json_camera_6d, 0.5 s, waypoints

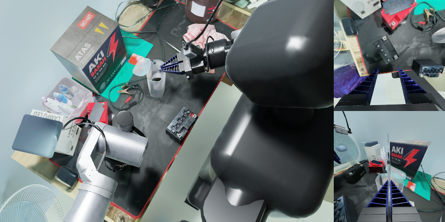R -19 -148 912, -96 20 18, -15 -95 28, 7. L -129 135 835, -11 20 97, 61 -76 23, 59. Camera 1010, 1 -28 -96
{"right": {"position": [-0.019, -0.148, 0.912], "rotation": [-0.229, -0.241, -0.943, -0.146, -0.949, 0.278], "gripper": 0.007}, "left": {"position": [-0.129, 0.135, 0.835], "rotation": [-0.787, -0.616, 0.033, 0.606, -0.762, 0.228], "gripper": 0.059}}

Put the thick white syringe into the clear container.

{"right": {"position": [-0.019, -0.148, 0.912], "rotation": [-0.229, -0.240, -0.943, -0.146, -0.950, 0.277], "gripper": 0.034}, "left": {"position": [-0.130, 0.135, 0.835], "rotation": [-0.787, -0.616, 0.033, 0.607, -0.762, 0.228], "gripper": 0.060}}
